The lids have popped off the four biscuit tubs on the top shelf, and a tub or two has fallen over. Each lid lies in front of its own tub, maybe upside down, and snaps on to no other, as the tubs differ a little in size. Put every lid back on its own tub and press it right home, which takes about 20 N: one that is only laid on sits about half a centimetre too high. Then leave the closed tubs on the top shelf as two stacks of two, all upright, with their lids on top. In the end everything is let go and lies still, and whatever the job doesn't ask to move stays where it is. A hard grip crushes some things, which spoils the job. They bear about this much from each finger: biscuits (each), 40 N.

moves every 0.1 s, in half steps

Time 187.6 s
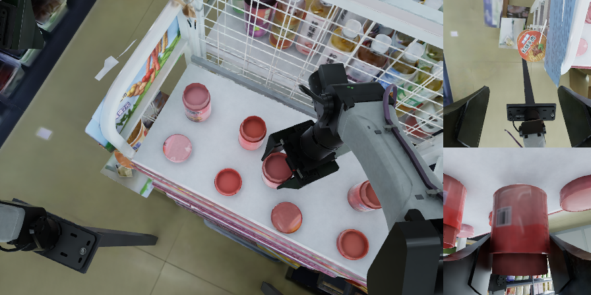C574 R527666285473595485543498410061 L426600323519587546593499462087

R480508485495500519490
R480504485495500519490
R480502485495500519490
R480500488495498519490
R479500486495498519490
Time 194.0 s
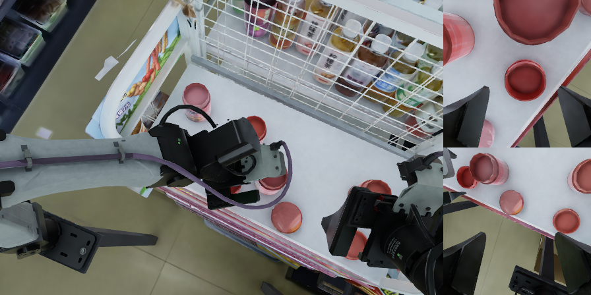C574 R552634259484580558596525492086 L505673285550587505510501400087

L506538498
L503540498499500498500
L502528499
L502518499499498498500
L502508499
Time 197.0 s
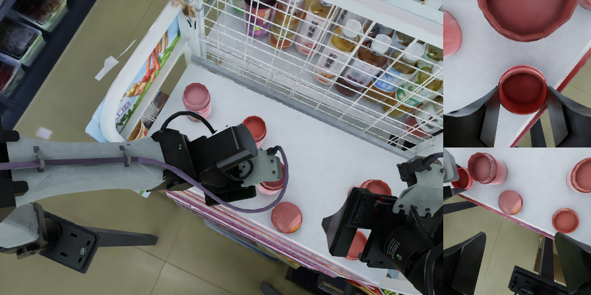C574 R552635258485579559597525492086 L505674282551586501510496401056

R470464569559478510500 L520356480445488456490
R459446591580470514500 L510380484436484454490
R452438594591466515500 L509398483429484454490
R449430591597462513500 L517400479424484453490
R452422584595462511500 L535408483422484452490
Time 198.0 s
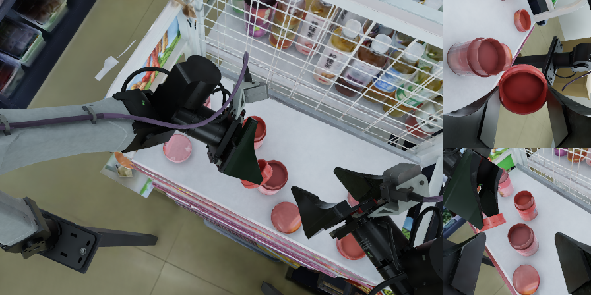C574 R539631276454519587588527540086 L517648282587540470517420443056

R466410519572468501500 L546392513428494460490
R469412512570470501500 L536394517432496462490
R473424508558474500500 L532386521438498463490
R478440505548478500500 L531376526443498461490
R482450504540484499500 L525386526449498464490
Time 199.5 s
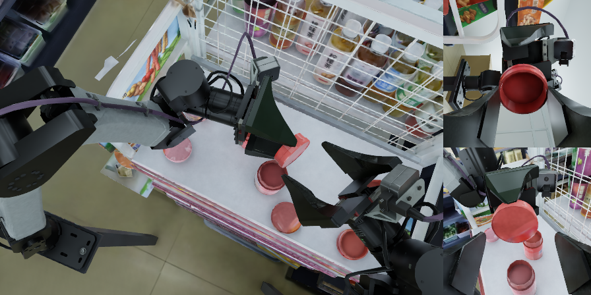C574 R533624282439486578578512562086 L529627287594490467495401513056

R492486499509494498500 L500492513502494496490
R492486499507496499500 L500492510502496496490
R494488499507496499500 L501494507
R497490500 L502496506
R498494501 L501498504
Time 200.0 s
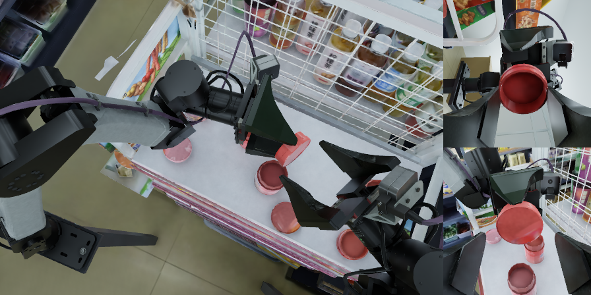C574 R532623282437484576576509564086 L529626287594489468493401512056

R501494502 L501498504
R502496503 L501500504
hold
R502498503
R502498503
R502498503
hold
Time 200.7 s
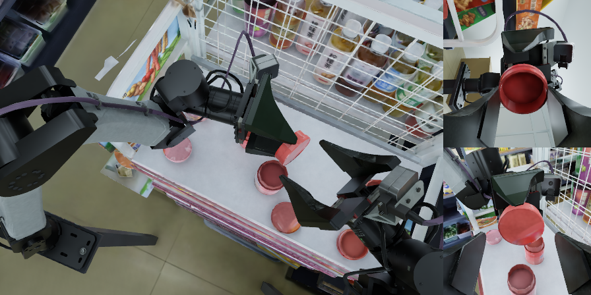C574 R532622282437483576576509565086 L529626287594489468493401512056

hold
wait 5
R497500512500506500500
R493502523500512500500
R485504530500510500500
R485510532498510501500
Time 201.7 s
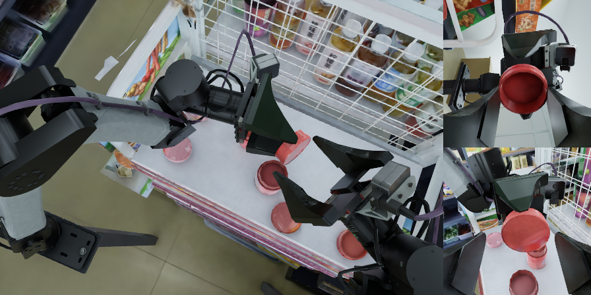C574 R529622284437483575575509565086 L530626288594489468492401512056

R492512529497510500500
R496508524499508498500
R502500516502508499500
R504502512502508499500
R506504508502508499500
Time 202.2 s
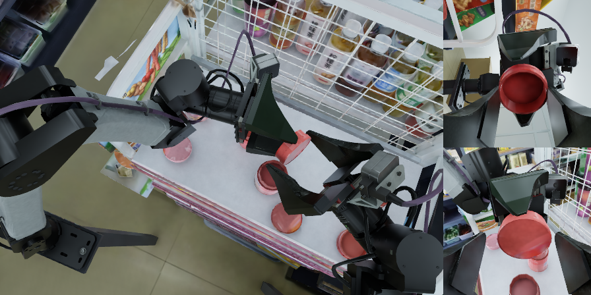C574 R527623286437484576576511565086 L530626288594489468492401512056

R505502506502506499500
R505502506502506499500
R505500506503506498494
R504500505503506498494
R502500503
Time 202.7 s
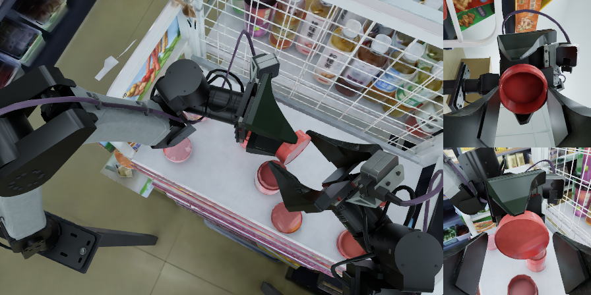C574 R528624287439484577577510563081 L530626288594489468492401512056

hold
hold
hold
R499502498500500500495
R499502498498498501495
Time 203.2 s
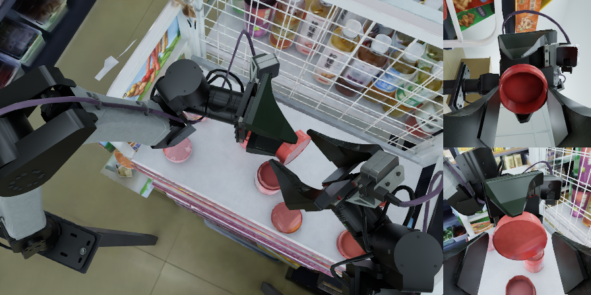C574 R528623287440483578578509562078 L530626288594489468492401512056

hold
hold
hold
hold
R500502497499498498460
R500502497499498498460
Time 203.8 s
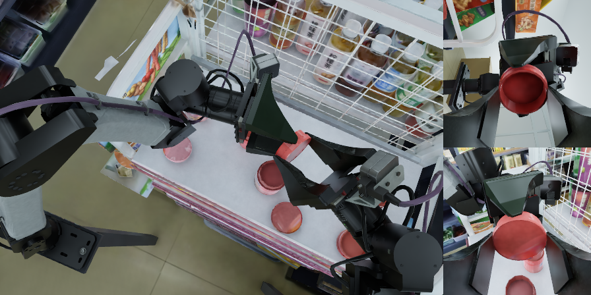C574 R528623288440483578578509562060 L530626288594489468492401512056

R499502498499498498460
R498500497498498501460
R498500497498498501460
L500500500500500500532
L500500500500500500532
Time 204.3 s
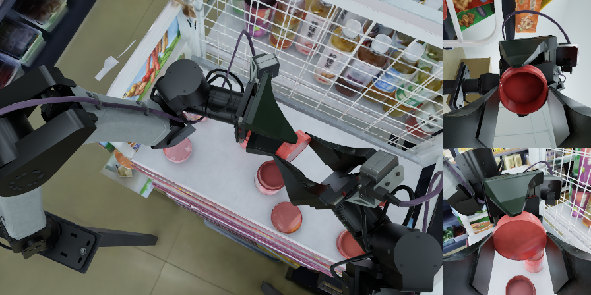C574 R528623288440483578578509562059 L530626288594489468492401512058

L500500500500500500528
hold
hold
hold
hold
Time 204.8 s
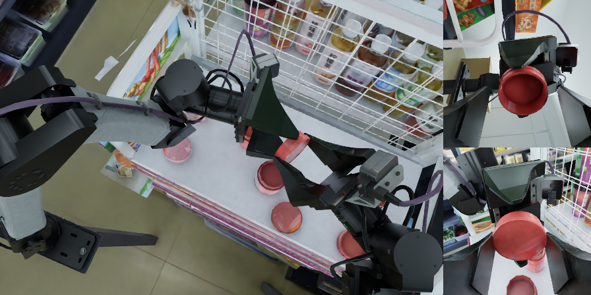C574 R528624287439483578577510563059 L530626288594489468492401512087

L486506511501502502500
L473512524
L480502536510494510500
L493490536518486516500
L507482512527482525500
L511462491537482524500
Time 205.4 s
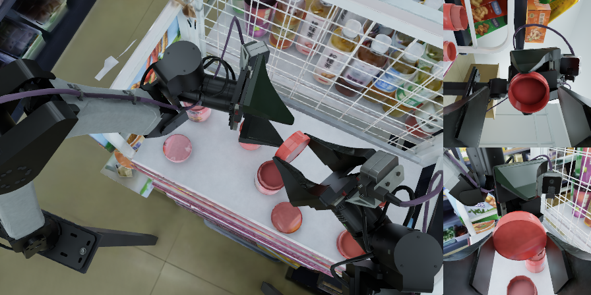C574 R528623287439483577577510563059 L528627295597499475501400506087

L498462481541482526500
L488480471539484530500
R500502510492504493490 L451520467532488541500
R501502517487506487490 L421548468528492549500
R498520527475508479490 L385554471528494552500
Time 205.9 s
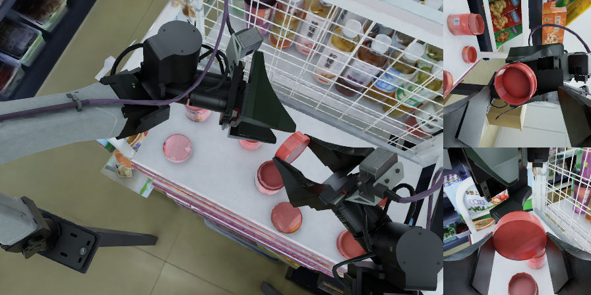C574 R528623287439488578577510562059 L523622292597520485518403485087

R494542535466508473490 L360558470528498555500
R495584542448510467490 L343558478529498556500
R498614542435512462490 L336556479529498556500
R500610538433512456490 L337564468530496563500
R500606533431512455490 L340568458532494569500
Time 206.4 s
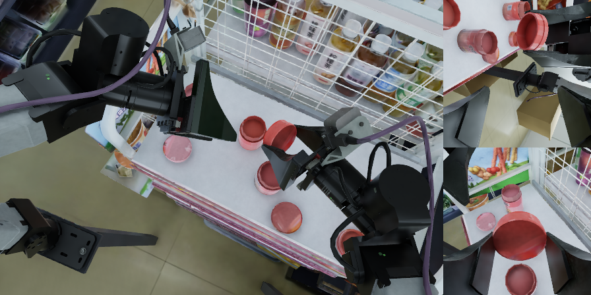C574 R524631295440520578580513558059 L498625292588548498545416469087

R501594524432510449490 L350572442533494574500
R504588518431510448490 L357572435534496572500
R507584512428508444490 L382556438527500557500
R509582505426508441490 L403540444523504543500
R512578499425506440490 L437542471512504531500
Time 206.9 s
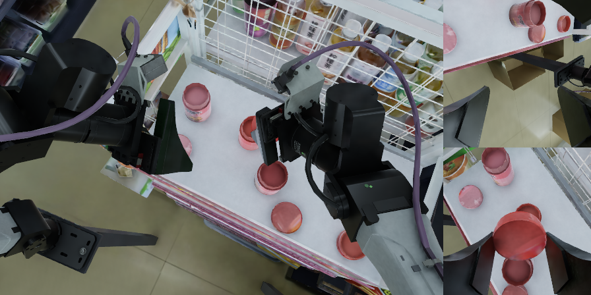C574 R520639303454561564585511551059 L480629284570570513568440457087

R512574493425506440490 L466548486506504523500
R513570490426504441490 L477544490501504517500
R511566489430504443490 L482538486498504514500
R508562491440502450490 L482530484499506511500
R507558492449502458490 L484526482499506508500
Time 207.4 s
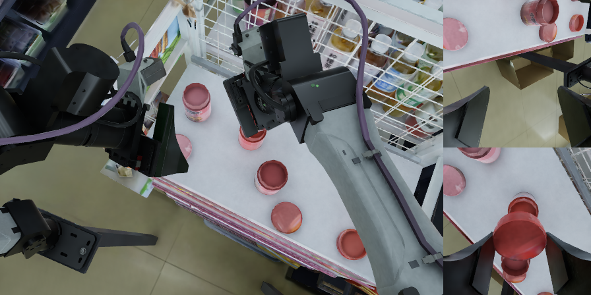C574 R516645309475589539588504547059 L478632285566574515571445457087

R506556498466500470490 L484524482499506508500
R503556508478500479490 L484524482499506508500
R507564499485500484490 L485518484498506507500
R506566498489500489490 L489510489
R505562493490498490490 L494502492
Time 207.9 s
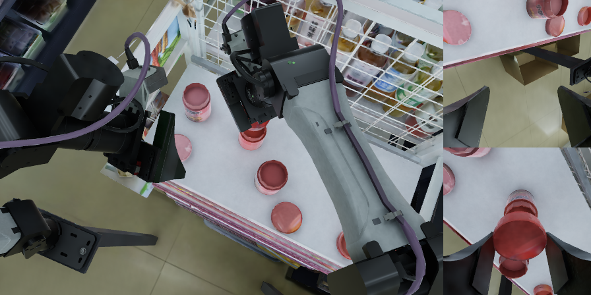C574 R516650311482593531589502546060 L476635283563576513572448455087

R505562491490498490490 L496498495
R503554498493498491490 L499496496
R501546502495498491490 L499496496
R502542503495498491490 L500496497
R501542502494498492490
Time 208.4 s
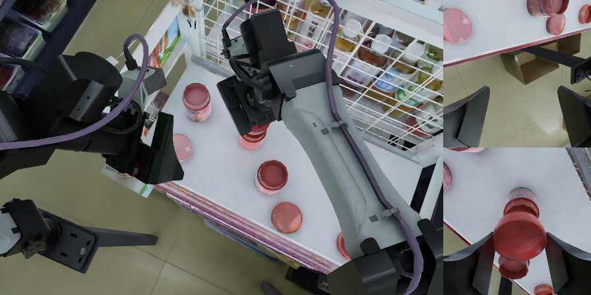C574 R516652310483594529589502546060 L476635283563576513572448455087

R503542500494498492490
R503542500494498492490
R503536500494498492490
R502524499496500495490
R501510502
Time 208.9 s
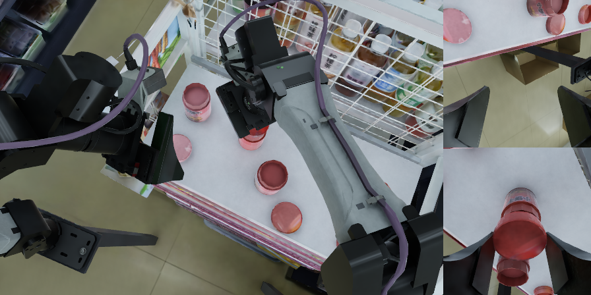C574 R516658310486595526589501546060 L476635283563576513572448455087

hold
R501496502
hold
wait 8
R502506503503500500490
R502512506
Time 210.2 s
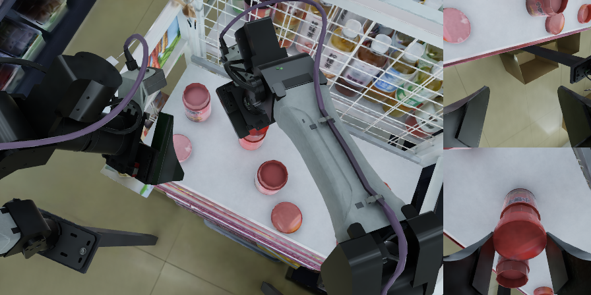C574 R517659310486595526589500546060 L476635283563576512572447455087

R505518506
R505518509
R504522505
R503522500501500502490
R503522500498500501490
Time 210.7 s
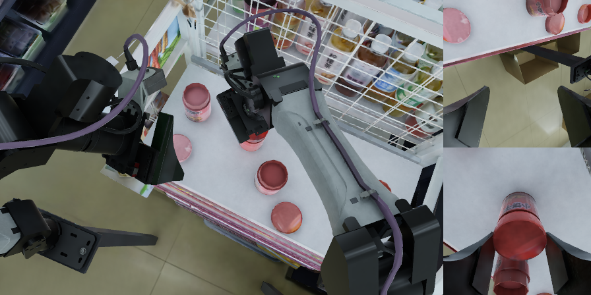C574 R517664310486595526588500547060 L476635283564576512572447455087

R502522499
R505536491492500499490
R508550484488502497490
R511570471481502495490
R516590459474502493490
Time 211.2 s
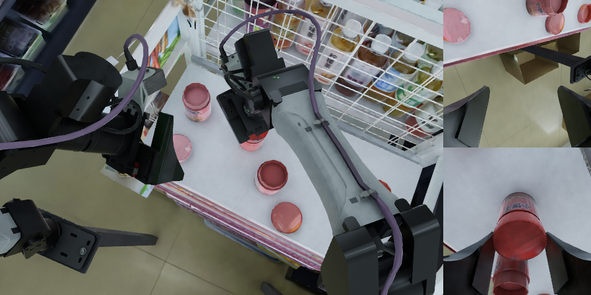C574 R517664310486595526588500547060 L476635283563576512572447455087

R519610447467502490490
R523620436460502488490
R525618437460502488490
R525616437462502487490
R525616437462502487490
R526616439462502487490
R526614439462502487490
R526614439462502487490
R526614439462502487490
R526616439462502487490
R517576464475502491490
R510536487488502497490
R506516498494502499490
R502494509502502503490
R502496509501502502528
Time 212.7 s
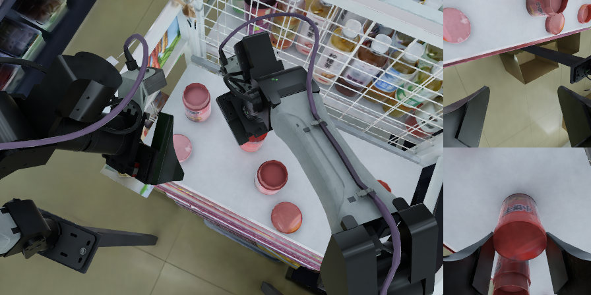C574 R517666309486596526588500547061 L476635283563576512572447455087

R502498506501502502528
R502498506501502502525
R502498506
R502498506
R502498506
R502498506
R504452499502502503500
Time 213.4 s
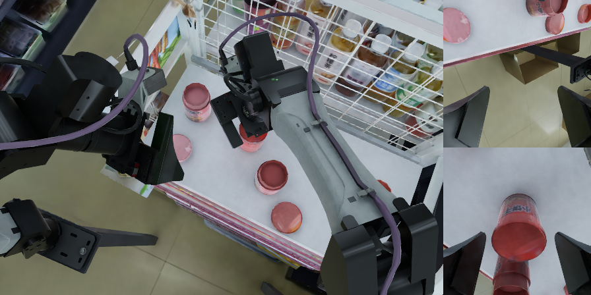C574 R517665309486596526588500547086 L476635283563576512572447455087

R505404493504502502500
R508398478
R510404461504500502500
R520426428505500503500
R527444408508500504500
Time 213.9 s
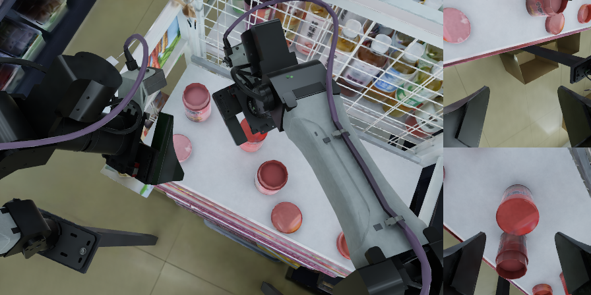C574 R519654305485594530588499547086 L476635283563576512572447455087

R536466385
R539472391508498504500
R540484402511498504500
R542498411514500504500
R537524420514500504500
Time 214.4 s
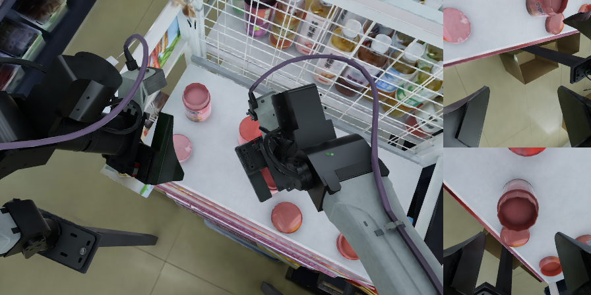C574 R529654281486594530589499546086 L476635283563576512572447455087

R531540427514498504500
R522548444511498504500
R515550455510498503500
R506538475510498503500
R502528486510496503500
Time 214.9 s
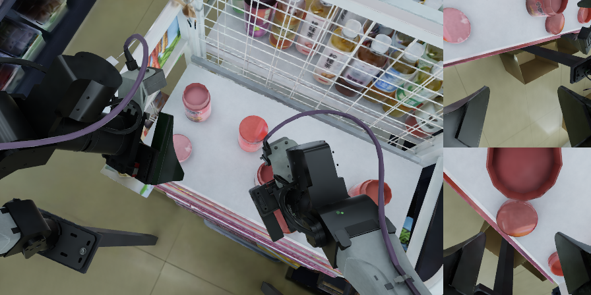C574 R534666266486595529589499545086 L476635283563576512572447455087

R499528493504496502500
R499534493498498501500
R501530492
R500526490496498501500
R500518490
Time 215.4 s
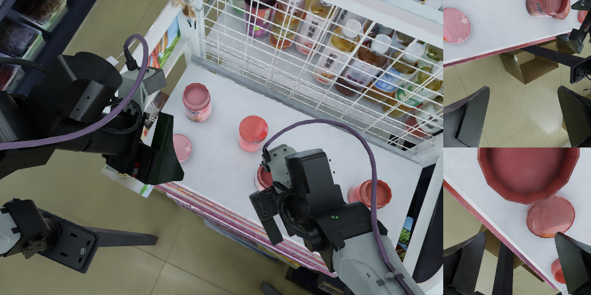C574 R535671265487595529589499546086 L476635283563576512572447455087

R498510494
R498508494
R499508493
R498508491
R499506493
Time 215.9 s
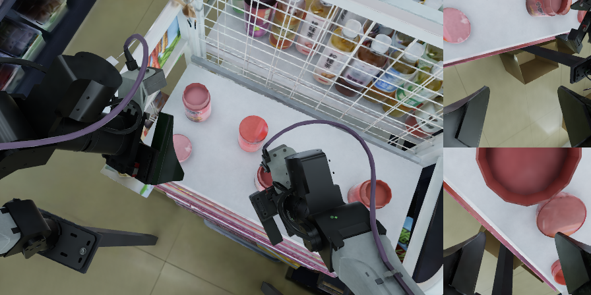C574 R535672265487595528589499546086 L476635283564576512572447455087

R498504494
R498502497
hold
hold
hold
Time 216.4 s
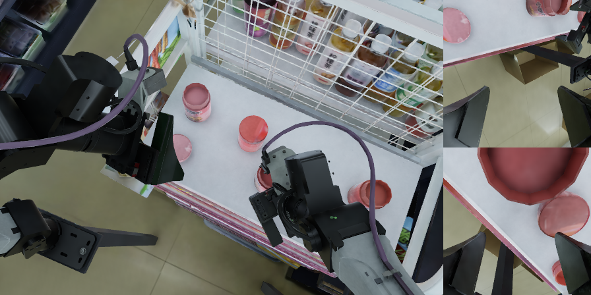C574 R534672264486595528589500547086 L476635283564576512572447455087

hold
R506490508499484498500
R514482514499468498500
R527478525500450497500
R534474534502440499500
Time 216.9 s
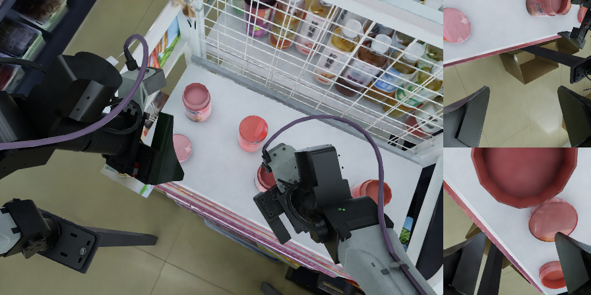C574 R538671268482595527582499558086 L476635283564576512572447455087

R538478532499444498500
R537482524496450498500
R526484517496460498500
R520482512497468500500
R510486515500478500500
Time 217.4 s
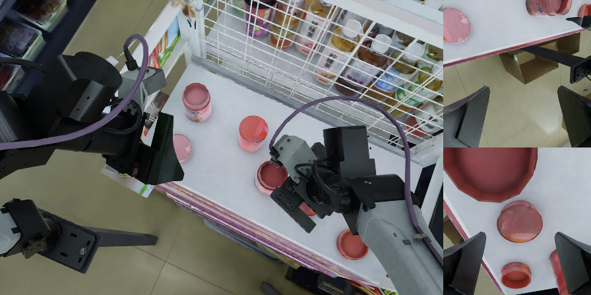C574 R545670274478595523566497575086 L476635283564576512572447455087

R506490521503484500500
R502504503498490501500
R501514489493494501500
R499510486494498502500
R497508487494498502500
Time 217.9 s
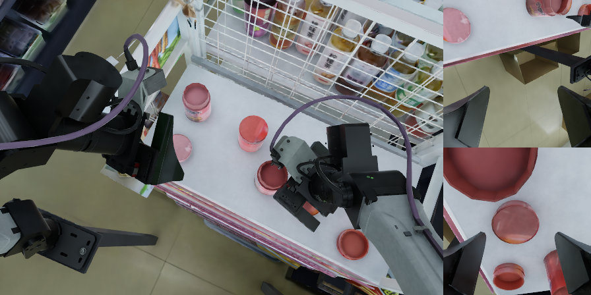C574 R546672274477595521562498578086 L476635283564576512572447455087

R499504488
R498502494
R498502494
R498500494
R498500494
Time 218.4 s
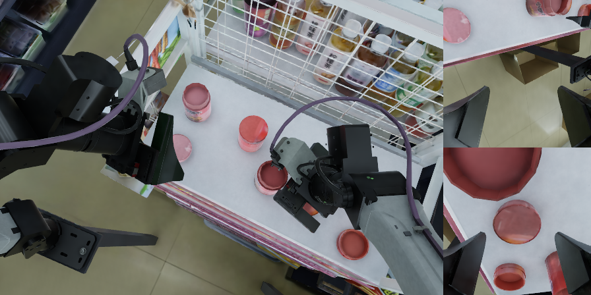C574 R546672274476595521562498579086 L476635283564576512572447455087

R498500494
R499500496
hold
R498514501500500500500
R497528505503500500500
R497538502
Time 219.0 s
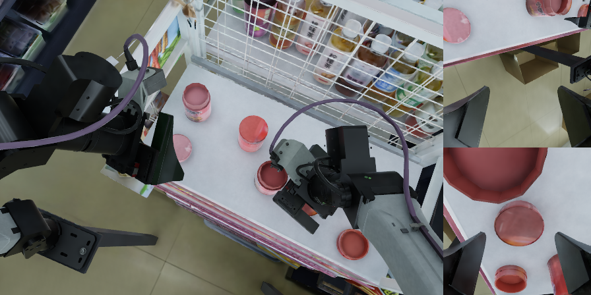C574 R546674273476595519562500579086 L476635283564576512572447455087

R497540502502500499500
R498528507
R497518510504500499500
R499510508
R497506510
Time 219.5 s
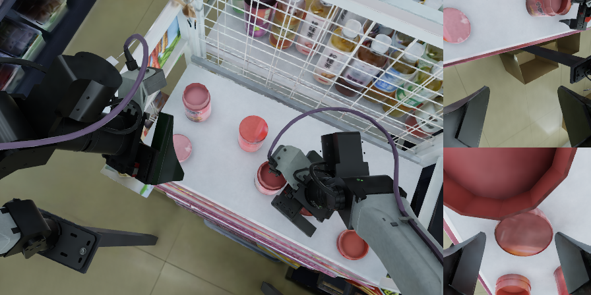C574 R546679272476596517562502579086 L476635283564576512572447455087

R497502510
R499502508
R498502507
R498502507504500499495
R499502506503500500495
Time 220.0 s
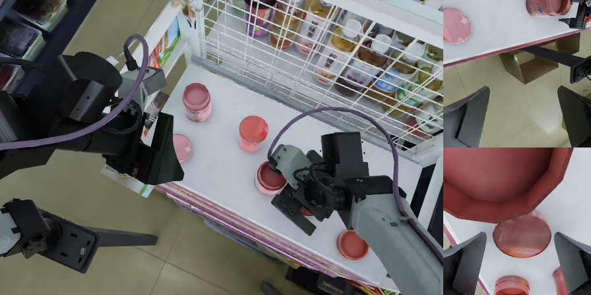C574 R546680272476595518562501579084 L476635283564576512572447455087

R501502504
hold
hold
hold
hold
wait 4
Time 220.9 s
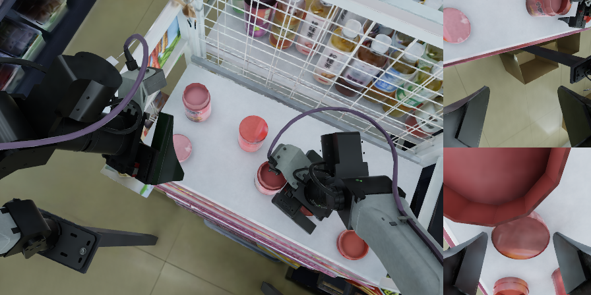C574 R546680273476595519562500579082 L476635283564576512572447455087

R499498498500500500460
R499498498500500500460
R500498500500500500460
R500498500500500500460
R500500500500500500460
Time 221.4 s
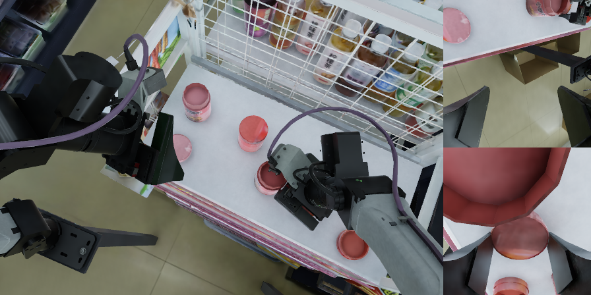C574 R546680273476595519562500579065 L476635283564576512572447455087

R499460496
R501422492
R502386486499500498490
R502360483499502498490
R499358486500502500490
R495368481499504498490
